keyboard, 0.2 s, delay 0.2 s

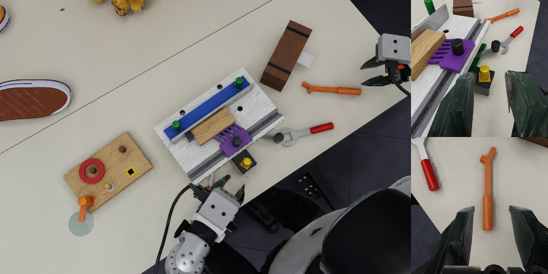R 351 675 311, -56 83 4, 10 2 100, 33. L 59 640 75, 52 37 77, 83 1 -56, 27. Camera 771, 1 97 25, 100 -1 0

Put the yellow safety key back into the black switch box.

-
